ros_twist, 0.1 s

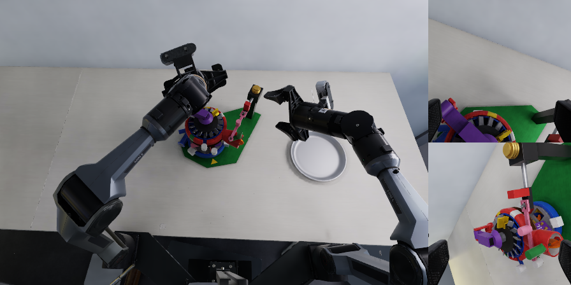R 358 -125 286, 53 62 -58, -38 -44 -81, 99. L 419 94 325, 71 4 -70, 27 -94 21, 99. Camera -17 24 871, 42 2 -91, 5 -100 0

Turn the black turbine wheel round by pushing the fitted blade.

finished: true
